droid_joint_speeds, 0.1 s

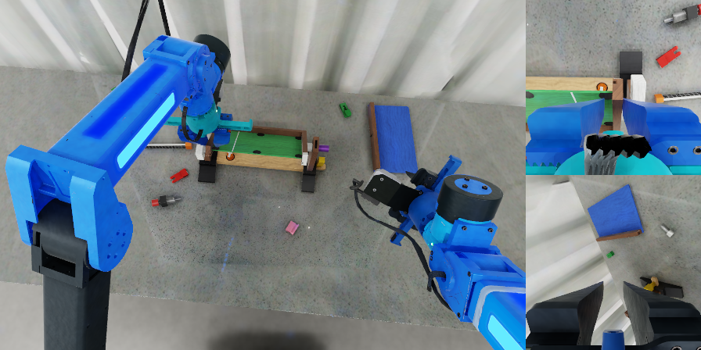R joints -1 82 31 12 -3 -69, 369 -253 185, 76 0 -64, -60 37 -71, 22. L joints -15 137 118 -68 1 -12, 455 114 143, 3 -3 -100, 6 100 -3, 19. Camera 138 -2 750, 38 2 -92, 4 -100 0

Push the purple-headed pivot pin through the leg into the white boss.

[0.00, 0.00, 0.00, 0.00, 0.00, 0.00, 0.74, 0.00, 0.03, 0.04, -0.02, 0.00, 0.00, 0.70]
